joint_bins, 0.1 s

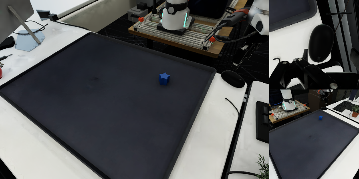R joints 29 15 24 -139 -10 152 -10, 280 404 81, -2 -1 -100, -95 31 2, 78. Camera 887 350 488, -52 -41 -75, -56 82 -6

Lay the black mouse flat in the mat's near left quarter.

128 128 128 128 128 128 128 226
